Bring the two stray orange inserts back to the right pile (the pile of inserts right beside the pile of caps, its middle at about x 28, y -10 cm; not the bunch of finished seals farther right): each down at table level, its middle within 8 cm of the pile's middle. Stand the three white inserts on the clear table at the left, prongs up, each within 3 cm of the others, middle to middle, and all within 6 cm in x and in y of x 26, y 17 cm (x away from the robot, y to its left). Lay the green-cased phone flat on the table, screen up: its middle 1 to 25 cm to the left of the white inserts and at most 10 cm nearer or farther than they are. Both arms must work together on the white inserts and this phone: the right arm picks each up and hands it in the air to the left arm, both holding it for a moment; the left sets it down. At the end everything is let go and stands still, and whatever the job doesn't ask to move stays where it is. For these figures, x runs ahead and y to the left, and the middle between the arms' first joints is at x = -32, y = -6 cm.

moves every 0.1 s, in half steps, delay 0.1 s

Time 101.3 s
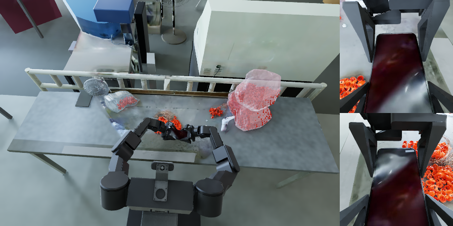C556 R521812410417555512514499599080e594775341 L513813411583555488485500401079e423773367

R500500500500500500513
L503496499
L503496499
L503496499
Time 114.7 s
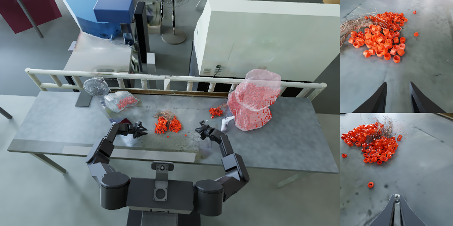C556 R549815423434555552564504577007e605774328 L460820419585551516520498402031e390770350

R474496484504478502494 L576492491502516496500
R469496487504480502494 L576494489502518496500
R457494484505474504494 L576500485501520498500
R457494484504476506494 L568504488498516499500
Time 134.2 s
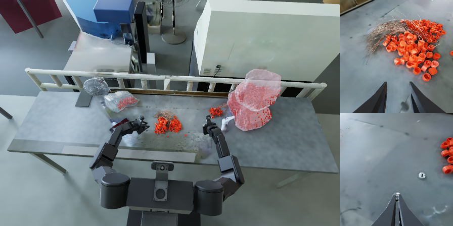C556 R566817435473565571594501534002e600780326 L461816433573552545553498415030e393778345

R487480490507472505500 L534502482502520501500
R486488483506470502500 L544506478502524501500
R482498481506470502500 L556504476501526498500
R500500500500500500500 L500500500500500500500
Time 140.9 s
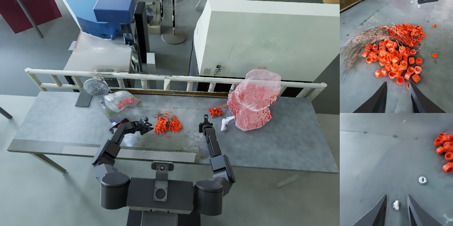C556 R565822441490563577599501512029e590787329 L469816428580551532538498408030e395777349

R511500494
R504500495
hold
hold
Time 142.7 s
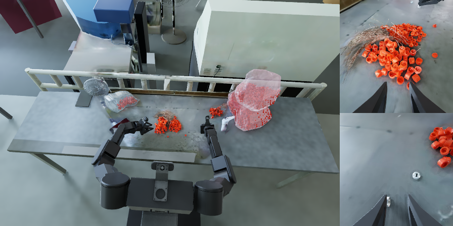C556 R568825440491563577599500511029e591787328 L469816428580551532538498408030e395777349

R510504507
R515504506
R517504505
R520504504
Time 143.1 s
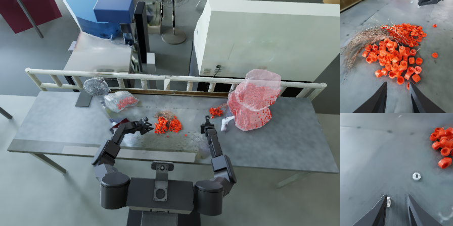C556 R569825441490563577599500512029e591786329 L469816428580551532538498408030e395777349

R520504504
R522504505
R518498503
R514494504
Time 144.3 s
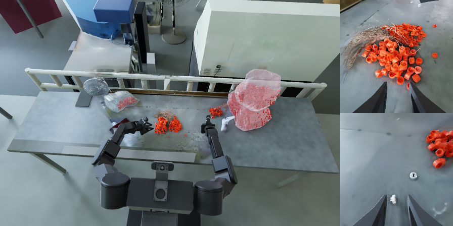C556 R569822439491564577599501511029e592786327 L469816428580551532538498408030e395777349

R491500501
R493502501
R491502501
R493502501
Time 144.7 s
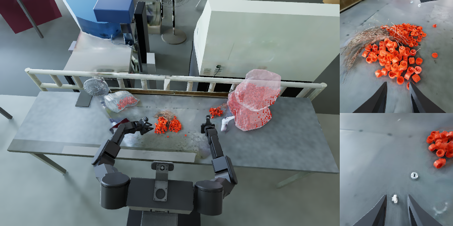C556 R569822439491564577599500511029e592786327 L469816428580551532538498408030e395777349

R491502501
R496502500
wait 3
R498504504
R498506506
R499508508
R501514513
R499520513
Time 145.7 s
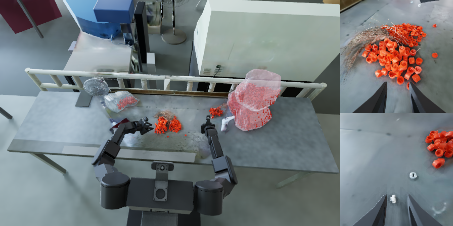C556 R569823439492563577599500511029e592786327 L469816428580551532538498408030e395777349

R498518514
R500514511
R501514509
R503510508
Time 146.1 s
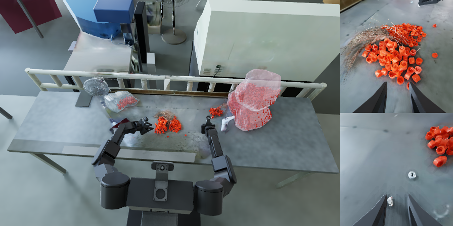C556 R570825440492563577599500511029e592786328 L469816428580551532538498408030e395777349

R506506507
R505508504
R506508502
R507504503
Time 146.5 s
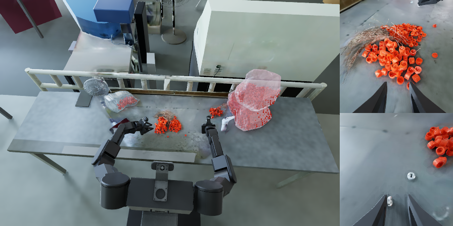C556 R571826441491563577599500511029e592786329 L469816428580551532538498408030e395777349

R509504504
R513500506
R514500504
R512498503
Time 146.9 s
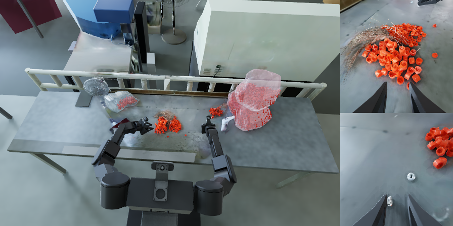C556 R571826441491563577599500511029e592786329 L469816428580551532538498408030e395777349

R511496505
R513494506
R515494504
R517492505
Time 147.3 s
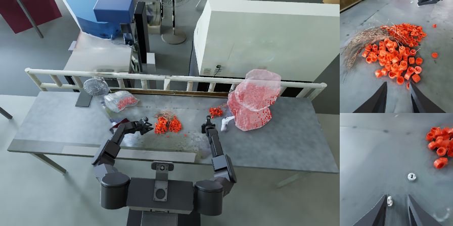C556 R570826441491563577599500512029e592786329 L469816428580551532538498408030e395777349

R520490504
R524490506
R524488506
R523486508
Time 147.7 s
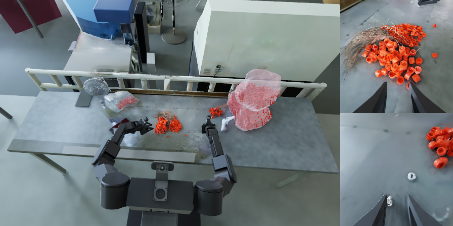C556 R571825441490564576599500512029e592786329 L469816428580551532538498408030e395777349

R523486508
R520482504
R517480501
R510480498
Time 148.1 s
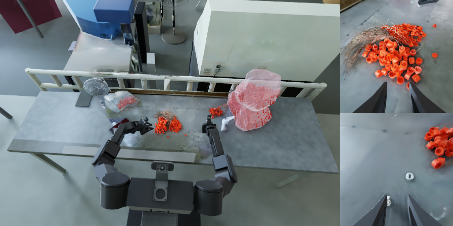C556 R571825441490564576599500512029e592785329 L469816428580551532538498408030e395777349

R502480496
R498486495
R499494493
R499496493
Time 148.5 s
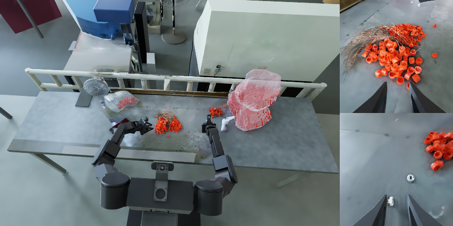C556 R570823441491564576599500512029e593785328 L469816428580551532538498408030e395777349

R502494496
R503494499
R504494500
R506494501
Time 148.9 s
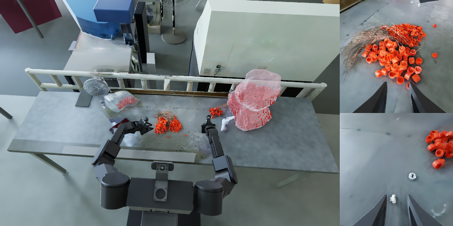C556 R570822440490564576599500512029e593786328 L469816428580551532538498408030e395777349

R506496501
R506498501
R506498501
R506498501
R504498500
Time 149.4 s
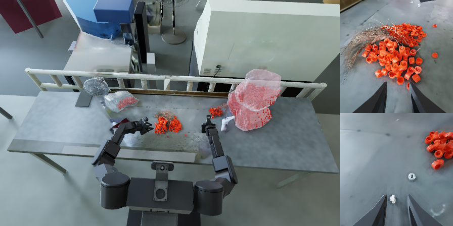C556 R570822440491564577599500512029e593786328 L469816428580551532538498408030e395777349

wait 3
R498502504
R497506507
R495512511
R494522513
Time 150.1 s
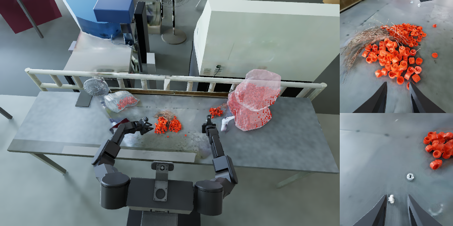C556 R571822440491563577599500511029e593786328 L469816428580551532538498408030e395777349

R494526513
R493526510
R489524506
R489520506
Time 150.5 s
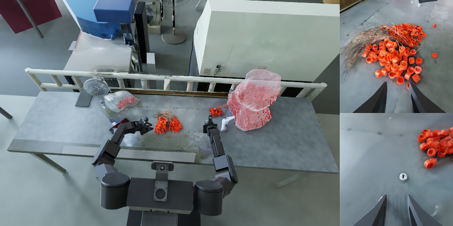C556 R574825441493563577600500510029e593785328 L469816428580551532538498408030e395777349

R489512506
R489508506
R491506507
R495506507
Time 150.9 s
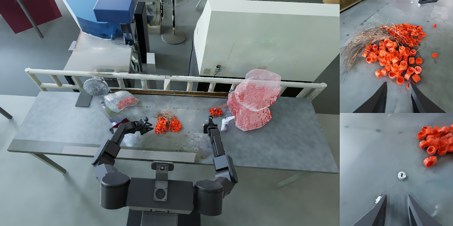C556 R574826441492563577599500510029e593785329 L469816428580551532538498408030e395777349

R499504506
R499502506
R499502506
R502502505
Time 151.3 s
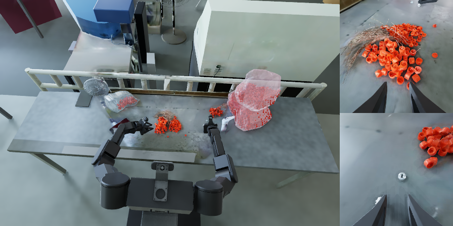C556 R574825442492563577599500511029e593785329 L469816428580551532538498408030e395777349

R505502504
R509502504
R513500506
R515498506
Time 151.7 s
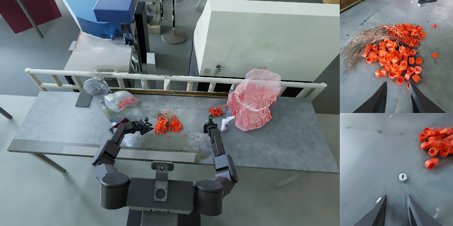C556 R574825442491563577599500512029e593785329 L469816428580551532538498408030e395777349

R515498504
R514500504
R514500504
R511500505
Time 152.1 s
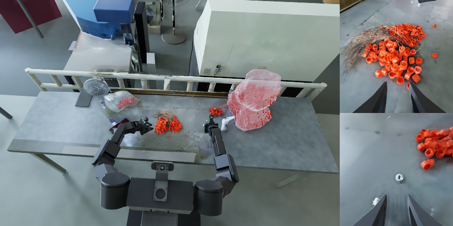C556 R576825442491563577599500512029e594784329 L469816428580551532538498408030e395777349

R508500506
R507502505
R507502505
R504502502
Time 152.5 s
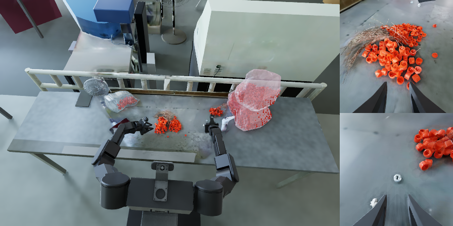C556 R577825442491564577599500512029e594784329 L469816428580551532538498408030e395777349

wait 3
R499496502
R499492502
R499486502
R497480501
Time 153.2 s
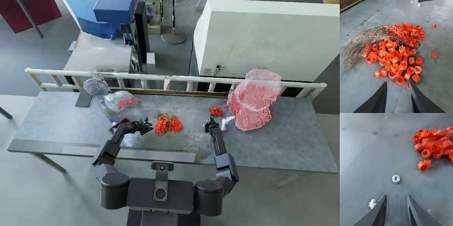C556 R577825443491564576599500511029e594783330 L469816428580551532538498408030e395777349

R488476502
R479470504
R465476505
R457484503
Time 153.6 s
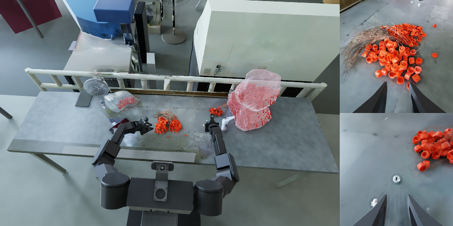C556 R577822442492565576599500510029e594783330 L469816428580551532538498408030e395777349

R451494503
R443502501
R445512502
R454518500
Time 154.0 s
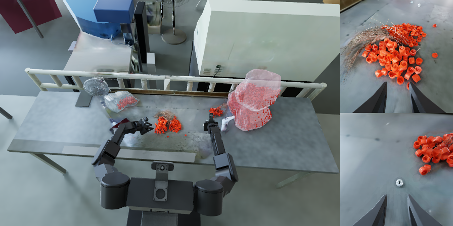C556 R574821443493564577600500509029e593784330 L469816428580551532538498408031e395777349

R467520497
R472524494
R474530495
R473530493
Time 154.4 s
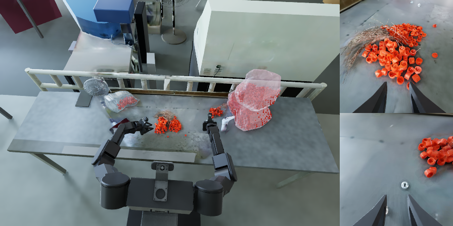C556 R573821444493562578600500509029e592784331 L469816428580551532538498408031e395777349

R473530493
R475528493
R473530493
R473528493
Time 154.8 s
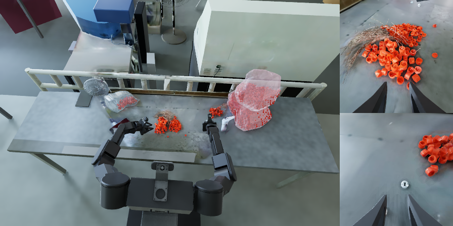C556 R573823444493563578600500509029e592785331 L469816428580551532538498408031e395777349

R473522493
R473520493
R473518493
R473518493
R473520493
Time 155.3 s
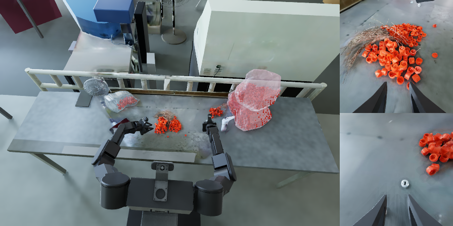C556 R572824444493563578600500509029e591785331 L469816428580551532538498408031e395777349

R477516492
R489510495
hold
hold
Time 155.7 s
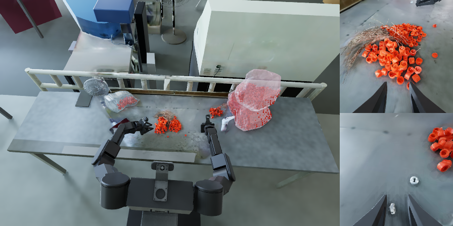C556 R569826443492564577599500511029e590786331 L469816428580551532538498408031e395777349

hold
R502498501
R504500502
R507498503
R510498502
R513498501
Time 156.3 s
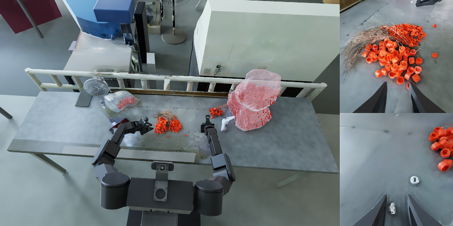C556 R569827443491564576599500511029e590786331 L469816428580551532538498408031e395777349

R514498502
R516496503
R519496502
R519496502
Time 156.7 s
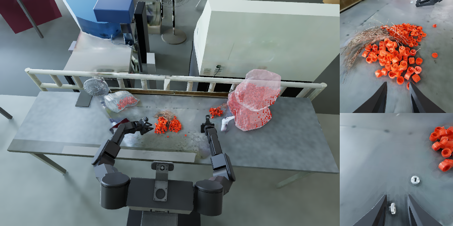C556 R569827443491564576599500512029e590786331 L469816428580551532538498408031e395777349

R519494502
R518494503
R521492502
R523492503
R523490503
R524490504
R527488503
R527488503
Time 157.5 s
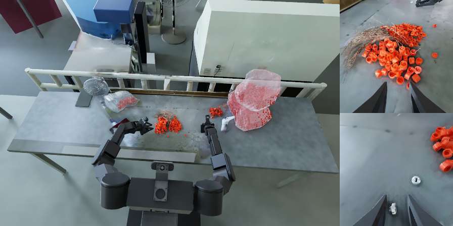C556 R569827443490564576599500513030e590786331 L469816428580551532538498408031e395777349

R529486504
R529486504
R529486504
R529486504
R529486504
R522488505
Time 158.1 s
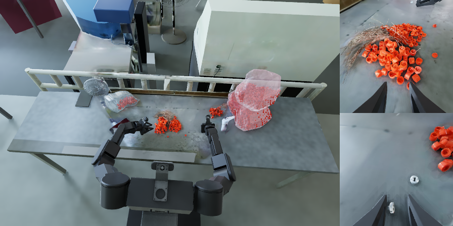C556 R570827443490564576599500512030e591785331 L469816428580551532538498408031e395777349

R511492505
R501496503
hold
hold
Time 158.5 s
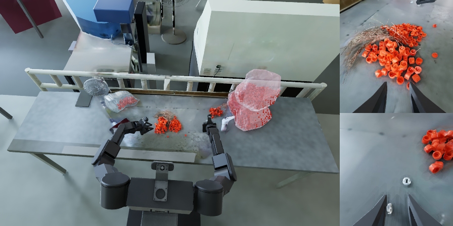C556 R572825444491564577599500511030e592784331 L469816428580551532538498408031e395777349

R504500500
R506498501
R511498500
R513498501
R514498502
R513498501
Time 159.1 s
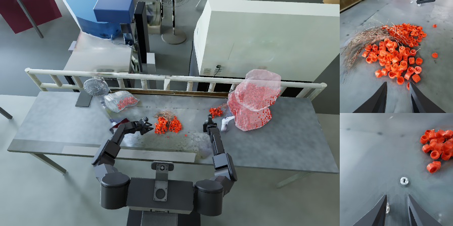C556 R574825444491564576599500511030e592784331 L469816428580551532538498408031e395777349

R508498501
R506500501
hold
hold
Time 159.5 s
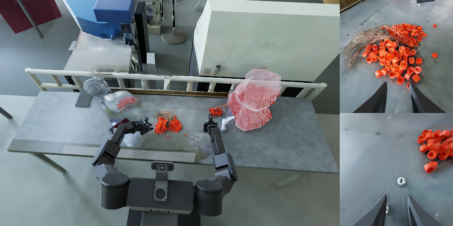C556 R575825444491564576599500511030e593784331 L469816428580551532538498408031e395777349

R503478499
R503456499
R496446500505512498500
R485448504510524498500
R467468501507526499500
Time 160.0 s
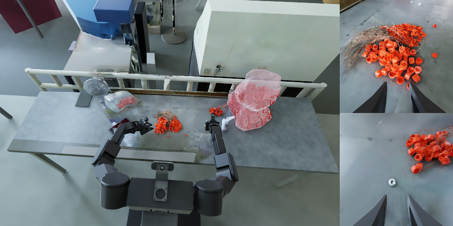C556 R580819444500564577600498502030e593784331 L469816428580551532538498408031e395777349

R451494497505528504500
R446504494505530504500
R456502496505530504500
R461498499505530504500
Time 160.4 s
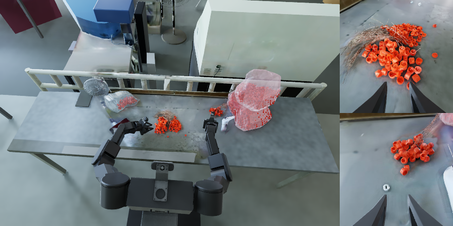C556 R579816443521562576597497476030e585788332 L469816428580551532538498408031e395777349

R464498498504532502500
R463502499504532502500
R464504502503534503500
R471504503504534502500
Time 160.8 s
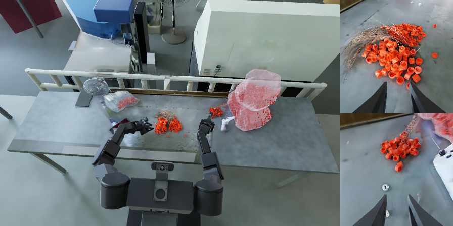C556 R578816442540559570587497452030e575791336 L469816428580551532538498408031e395777349

R471504503504534502500
R471508501501534503500
R471510503501534503500
R472508503502536501500
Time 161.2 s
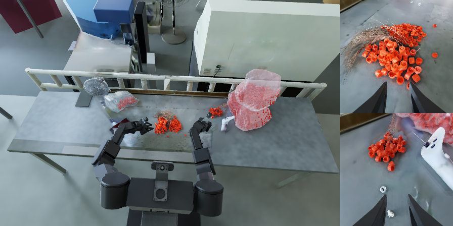C556 R577815441558557558571499430030e563791343 L469816428580551532538498408031e395777349

R473510502499536502500
R474512500499534502500
R474514500499534502500
R471522496498530506500
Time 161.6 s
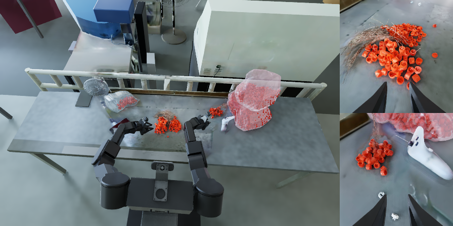C556 R577815441573554542549501413030e551785352 L469816428580551532538498408031e395777349

R467526497496526505500
R471526496496514505500
R471530496495502507500
R477524497
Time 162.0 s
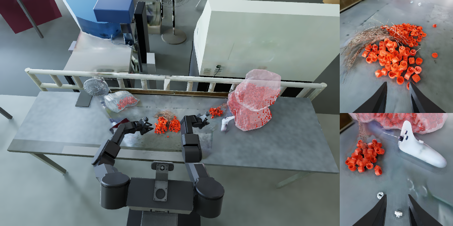C556 R576816441578554530535502406030e543778359 L469816428580551532538498408031e395777349

R476530494
R474528495496496505500
R472518499497496503500
R476510500
